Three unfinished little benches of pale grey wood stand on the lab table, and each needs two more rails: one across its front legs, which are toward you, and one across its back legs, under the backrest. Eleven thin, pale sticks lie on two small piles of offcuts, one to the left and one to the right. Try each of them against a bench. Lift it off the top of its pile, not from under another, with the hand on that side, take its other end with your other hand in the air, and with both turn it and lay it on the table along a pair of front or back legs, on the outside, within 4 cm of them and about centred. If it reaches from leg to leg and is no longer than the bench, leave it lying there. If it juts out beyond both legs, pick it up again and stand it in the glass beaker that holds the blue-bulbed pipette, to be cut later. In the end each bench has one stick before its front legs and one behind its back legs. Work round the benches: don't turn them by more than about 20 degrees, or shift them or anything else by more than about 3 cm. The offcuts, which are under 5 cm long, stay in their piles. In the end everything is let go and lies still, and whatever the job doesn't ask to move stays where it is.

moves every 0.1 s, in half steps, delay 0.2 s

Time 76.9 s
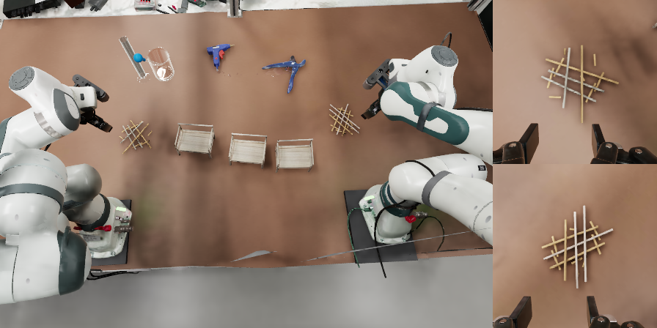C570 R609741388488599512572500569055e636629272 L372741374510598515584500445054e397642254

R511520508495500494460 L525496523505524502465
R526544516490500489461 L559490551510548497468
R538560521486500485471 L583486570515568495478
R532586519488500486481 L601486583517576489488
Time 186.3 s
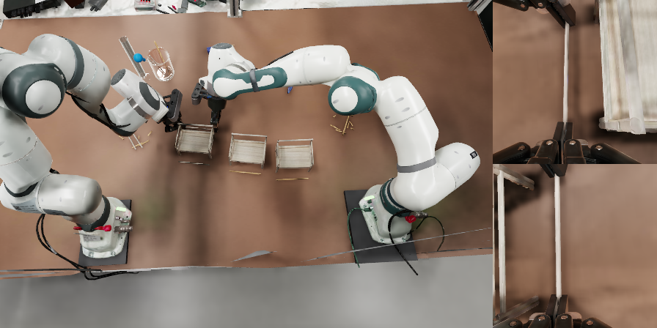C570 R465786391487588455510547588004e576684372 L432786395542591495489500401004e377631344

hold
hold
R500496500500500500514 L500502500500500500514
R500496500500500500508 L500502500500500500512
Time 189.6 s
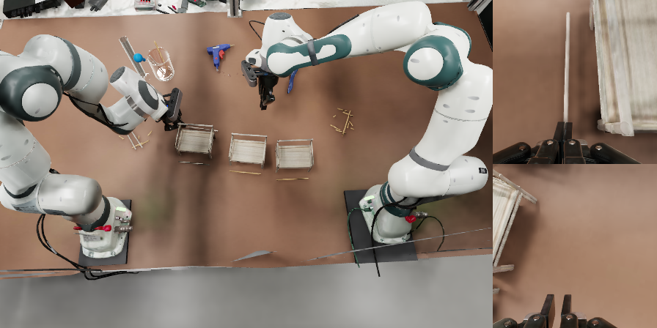C570 R521765407490594467468528590011e614643370 L433781395542590494486500401003e377629340

R614504507504472512500 L497474499
R615504506504472512500 L496474497
R614504507505472513500 L496472497
R615506509505470513500 L497474499
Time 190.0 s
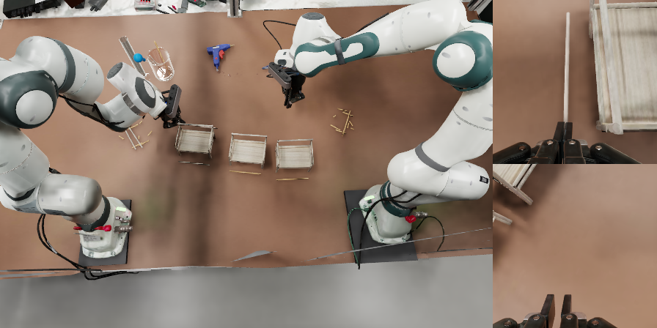C570 R549766410489594468445520581011e628635363 L433776395542590494486500401003e377626335

R615508509503470514500 L496468502499502503497
R612508508503470514500 L494466505500504504497
R612514508502472513500 L486450525502510513497
R611520506502472513500 L480440544503516523497
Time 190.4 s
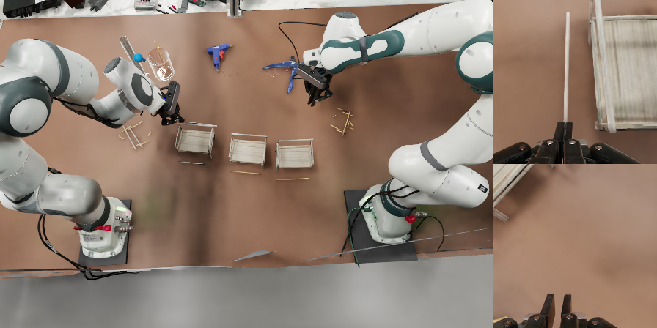C570 R570768413486594468428513569011e637632359 L433771396541591494485500401003e376624330

R607528508500470513500 L469430572507522535497
R563520504499482507500 L476458550504516525497
R561522505496482506500 L471458562506518529497
R575528507499474507500 L465446581513528538497
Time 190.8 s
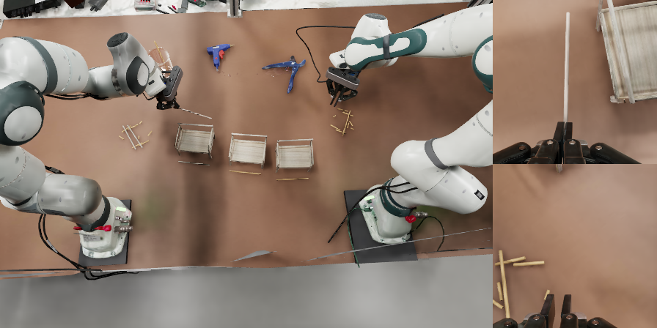C570 R592772415484593466417506556011e646633357 L428758408523597494472500404003e375622326

R609542512497474511500 L458420611518530549497
R583538509497480511500 L459422604518530545497
R550526506498484505500 L460432601524530542497
R519506502500492500500 L459430604527530540497
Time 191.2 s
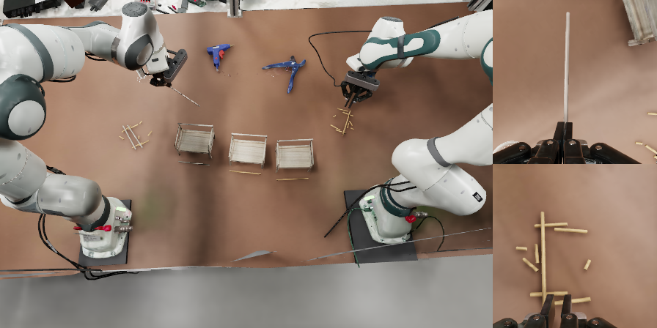C570 R610780416483591462408500539011e654637360 L420743430491599506448500415003e376624330

R505500497 L461424603529528539497
L461424603530528536497
L460426606532530536497
L461428603534530532497
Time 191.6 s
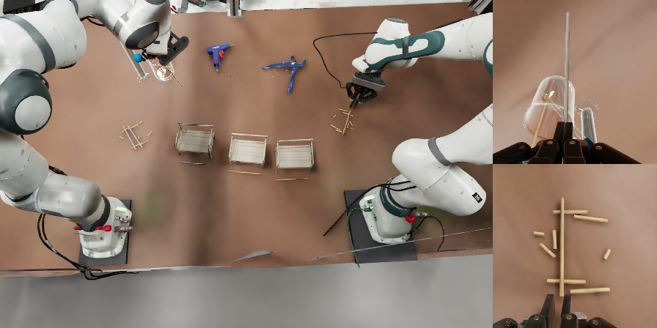C570 R611781417484591462407500538011e657639361 L413729449471591528432500427003e377625332

L463428604538530530497
L468448583532524524497
L479468565526520516497
L493516535516512510497
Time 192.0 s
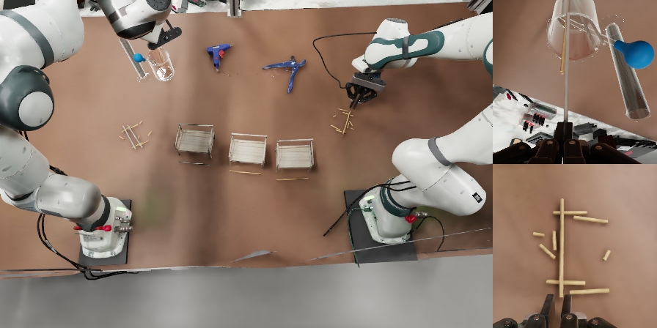C570 R611781417484591461407500537011e657639361 L405715469461574556418500443003e376626335

L497550513509506504497
L506574495
L505568493
L504566491
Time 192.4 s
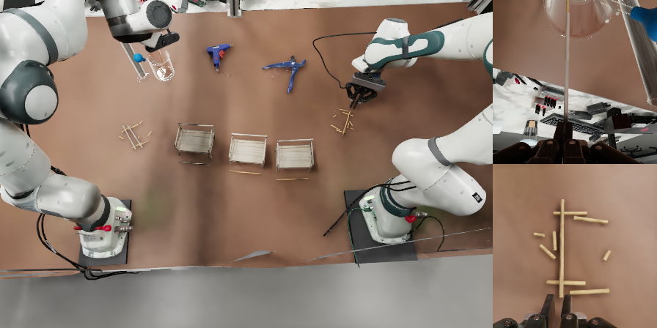C570 R611780416484591461407500537011e657639361 L405724473462568563414500449003e377628339

L507572492
L505570493
L505566493
L504546495
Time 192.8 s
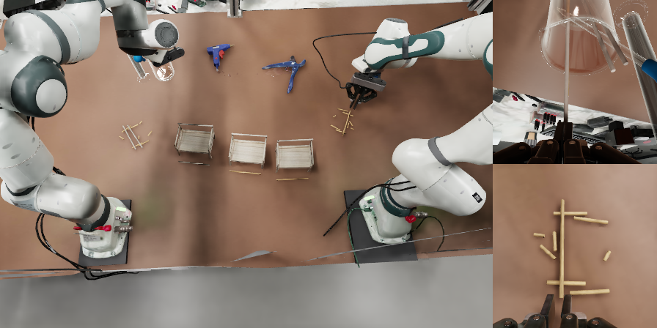C570 R611780416484591461407500537011e657639361 L406740470462568563414500448003e379631344

L504530498
L499506503
hold
L499496503
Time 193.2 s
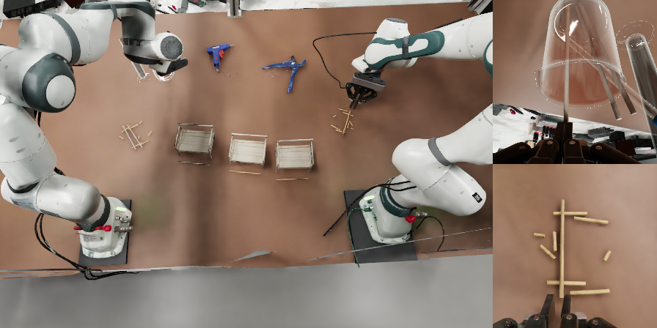C570 R611780416484591461407500537011e657639361 L407748469462568563414500448003e380634348

L501496502
hold
hold
hold
hold
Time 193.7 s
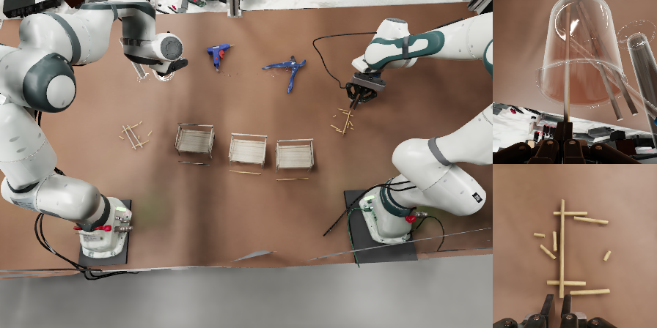C570 R611780416484591461407500537011e657639361 L407747469462568563414500449003e380634348

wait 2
R492508479 L497500499500500500517
R483514457 L497502499500500500517
R480524452 L504488494500500500515
R485526463 L509472487500500500506
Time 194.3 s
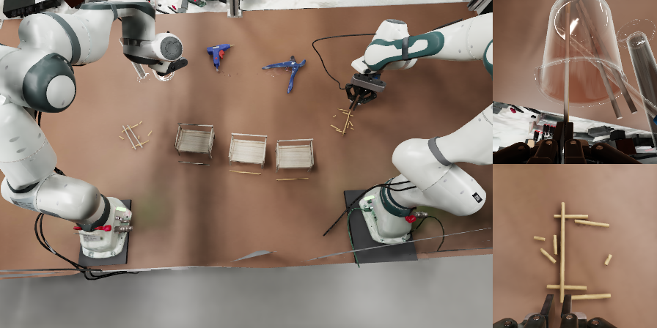C570 R610782412485591461407500537011e656638360 L407747469462567563414500449014e380633347

R492520484 L524448468498496501500
R497516495 L533438454496492500500
R498508501 L565462442487478496500
R499504503 L585494437479466490500
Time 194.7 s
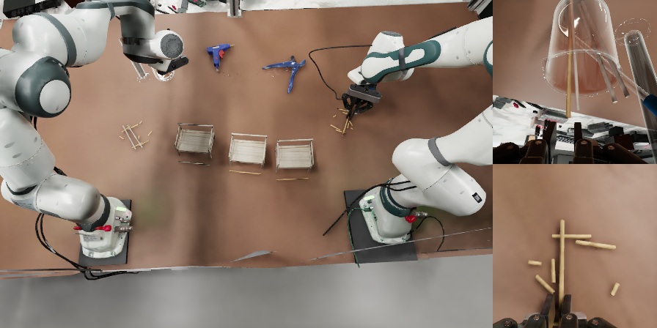C570 R608786407485591461407500537011e656638360 L413737462460569561417501445020e382631343

R499502503500500500489 L607520437475460486500
R498502501500500500489 L610522439477456485500
R498492501500500500493 L605520438476456483500
R498482501 L609518436477456480500
